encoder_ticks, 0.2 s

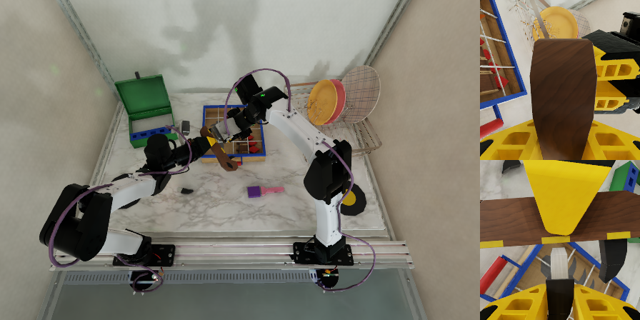R joints 36 118 116 -61 -30 -94, 363 34 213, 5 62 -78, 70 53 47, 16. L joints -18 82 32 42 38 -58, 332 80 208, 53 -84 -10, -33 -32 89, 21. Camera -116 -2 854, 51 -2 -86, -1 -100 2
2458,3390,3364,1352,1712,984,16,1841,2981,2410,2527,2481,1389,21

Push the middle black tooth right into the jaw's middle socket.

2435,3416,3366,1352,1651,950,0,1841,2981,2410,2528,2481,1389,0
